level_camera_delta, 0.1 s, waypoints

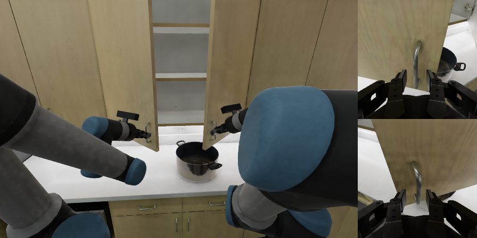R 183 349 738, -39 61 69, 87 0 49, 34. L -162 350 715, 38 47 80, 90 0 -43, 34. Camera 784, 0 36 93, 100 0 0

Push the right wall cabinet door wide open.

R517488482487505494501 L482495476494498500501
